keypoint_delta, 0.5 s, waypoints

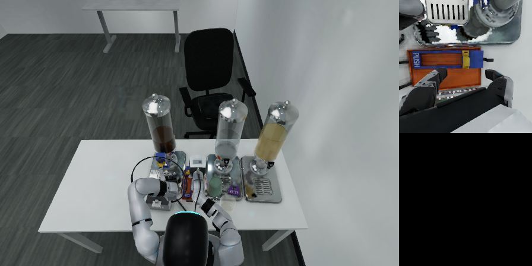R -43 978 573, -24 95 22, 9 -20 98, 64, tips 12 94 173, 9 179 179, -1 112 104, -22 117 102, -41 127 102. L -201 924 541, -52 -22 83, -5 97 23, 11, tips 13 119 160, 20 152 173, 17 112 102, 38 117 97, 57 126 94. Camera 1108, 0 76 65, 100 0 0

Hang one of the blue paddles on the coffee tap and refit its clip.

R501501500498501492499498507t500500500i500499500 L498497504501488498500510503t500499500i500500500l500500500
